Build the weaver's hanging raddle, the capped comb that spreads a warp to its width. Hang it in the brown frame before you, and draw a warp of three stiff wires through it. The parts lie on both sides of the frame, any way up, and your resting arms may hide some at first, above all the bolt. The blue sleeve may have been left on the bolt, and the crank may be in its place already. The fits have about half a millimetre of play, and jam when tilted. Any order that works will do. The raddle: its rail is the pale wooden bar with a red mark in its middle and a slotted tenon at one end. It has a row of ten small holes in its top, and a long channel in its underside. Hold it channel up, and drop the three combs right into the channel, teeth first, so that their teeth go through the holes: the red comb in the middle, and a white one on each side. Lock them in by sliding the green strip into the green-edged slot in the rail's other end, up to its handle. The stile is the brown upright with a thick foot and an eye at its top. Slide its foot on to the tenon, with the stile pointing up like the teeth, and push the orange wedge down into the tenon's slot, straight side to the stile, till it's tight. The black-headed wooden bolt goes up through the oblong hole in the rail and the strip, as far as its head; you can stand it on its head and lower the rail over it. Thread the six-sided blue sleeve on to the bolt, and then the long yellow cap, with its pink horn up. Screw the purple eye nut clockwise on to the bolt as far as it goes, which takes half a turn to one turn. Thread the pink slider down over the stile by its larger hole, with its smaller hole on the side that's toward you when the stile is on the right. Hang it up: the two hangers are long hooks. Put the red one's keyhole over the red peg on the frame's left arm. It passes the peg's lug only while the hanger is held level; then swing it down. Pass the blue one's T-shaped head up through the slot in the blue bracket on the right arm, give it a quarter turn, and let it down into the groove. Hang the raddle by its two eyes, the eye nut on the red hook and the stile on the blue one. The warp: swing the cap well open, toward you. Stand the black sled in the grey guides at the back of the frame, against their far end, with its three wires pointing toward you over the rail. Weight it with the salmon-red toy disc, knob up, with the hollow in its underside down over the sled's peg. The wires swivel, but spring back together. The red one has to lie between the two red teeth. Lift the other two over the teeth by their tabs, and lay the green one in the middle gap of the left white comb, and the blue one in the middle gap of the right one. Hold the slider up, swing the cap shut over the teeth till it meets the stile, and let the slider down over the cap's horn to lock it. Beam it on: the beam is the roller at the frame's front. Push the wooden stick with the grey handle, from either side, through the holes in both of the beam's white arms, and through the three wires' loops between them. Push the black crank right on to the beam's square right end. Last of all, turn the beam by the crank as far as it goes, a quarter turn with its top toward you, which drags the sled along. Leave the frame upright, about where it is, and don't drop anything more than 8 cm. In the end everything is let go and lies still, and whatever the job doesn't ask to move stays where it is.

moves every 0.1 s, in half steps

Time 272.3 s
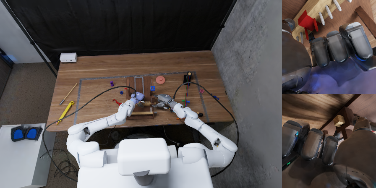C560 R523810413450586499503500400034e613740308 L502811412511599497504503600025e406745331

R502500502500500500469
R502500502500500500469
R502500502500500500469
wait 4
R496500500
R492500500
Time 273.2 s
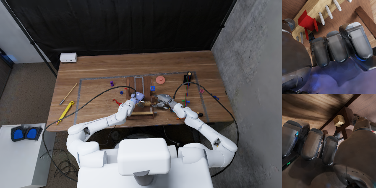C560 R523810413450586499503500400034e613740308 L502811412511599497504503600025e406745331

R488500499
R486500499
R484500497 L504502498
R480500495 L506502496
R482500493 L506500494
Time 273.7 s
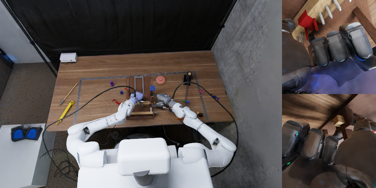C560 R521810414450587500502501400034e613741308 L501811413510599497503502600025e406745331

R486500493 L508502492
R488500491 L508502492
R488500491 L510502492
R488500491 L510502492
R488500491 L508502492
R488500491 L508502492
R488500491 L510500492
R488500491 L510500492
R488500491 L508502492
R488500491 L508502492
R488500491 L510502492
R488500491 L510500492
R488500491 L508500492
R488500491500498506490 L508498492
R488498491500498508490 L510498492
R490498492498498508490 L510498492
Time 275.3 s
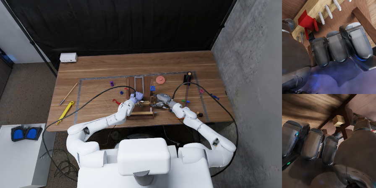C560 R521810414449586500502501400034e612742308 L501811413510599497503503600025e405745331

R490496494498498506490 L510498492
R490496494500498506490 L510498494
R490496494500498508490 L510498494
R490494494500498508490 L510498494
R490494494 L510498494
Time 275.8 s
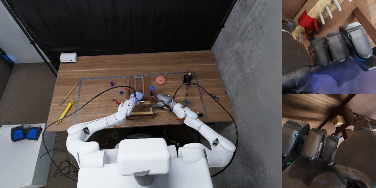C560 R521810414445584499502500400034e612742308 L501811413510599497503503600025e405745331

R488496493500498500490 L510498494
R486496493500498498490 L510498494
R486494493500498498490 L510498494
R488494493500498498490 L510498494
R486494493500498496490 L510498494
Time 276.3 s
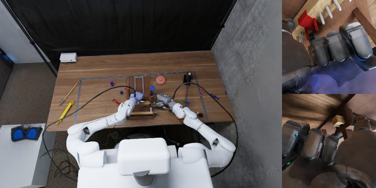C560 R521810414447585499502500400034e612742308 L501811413510599497503503600025e405745331

R488494493 L510498494
R488494493 L510498494
R488496493 L510498494
R488496493 L510498494
R488496493 L510498494
R490496494 L510498494
R490496494 L510498494
R490496494 L510498494
R490496494 L510498494
R490496494 L510498494
R490496494 L510498494
R490496494 L510498494
R490496494 L510498494
R492496496 L510498494
R492496496 L510498494
R494496496 L510498496
R494496498 L508498496
R494496498 L508498496
R496496498 L508498496
R496496498 L508498496
R496496498 L508498496
R496496498 L508498496
R496496500 L508498496
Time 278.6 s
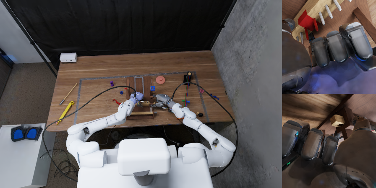C560 R520809413449586499502500400034e612742308 L501811412510599497504503600025e405745331

R496496500 L508498496
R496496500 L508498498
R498496500 L508498498
R498496500 L508498498
R496496500 L508498498
R496496500500500504490 L510498498
R496496500500500506490 L510498498
R494496500500500508490 L512498499
R492496502500500508490 L512498499
R492496502502500508490 L512498499
